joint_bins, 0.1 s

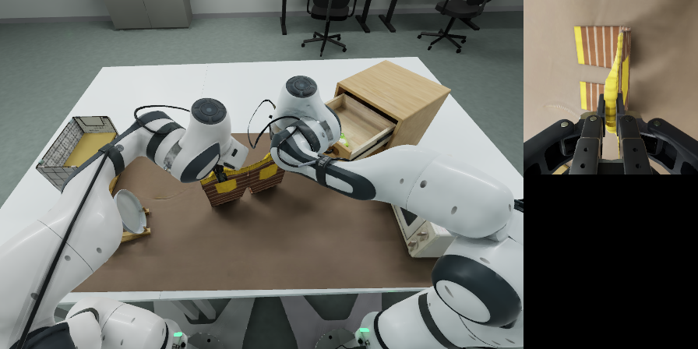R joints 18 -6 16 -110 -3 123 106, 498 -39 326, 33 12 -94, -87 -34 -35, 12. L joints -19 -24 -18 -123 10 111 33, 419 156 324, 33 12 -94, -87 -34 -35, 12. Camera -123 12 956, 64 0 -77, -2 -100 -2

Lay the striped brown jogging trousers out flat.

128 128 128 127 130 121 128 0 126 128 129 126 121 125 129 0
